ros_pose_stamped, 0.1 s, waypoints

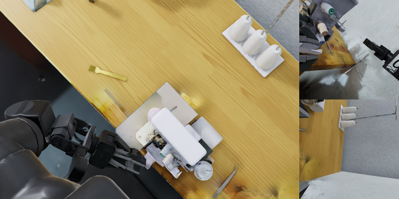R 252 -226 169, 95 15 -28, 16 -99 2, 107. L 166 66 117, 40 -87 -29, -79 -16 -60, 23. Camera 165 18 1053, 15 16 -98, 74 -67 0
right_pose: {position: {x: 0.2515, y: -0.2260, z: 0.1691}, orientation: {x: -0.797, y: -0.070, z: -0.599, w: 0.043}}
right_gripper: {position: 0.1066}
left_pose: {position: {x: 0.1658, y: 0.0656, z: 0.1172}, orientation: {x: 0.495, y: -0.634, z: 0.578, w: 0.138}}
left_gripper: {position: 0.0233}

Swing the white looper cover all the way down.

left_pose: {position: {x: 0.1470, y: 0.0671, z: 0.0963}, orientation: {x: 0.456, y: -0.642, z: 0.609, w: 0.092}}
left_gripper: {position: 0.0225}
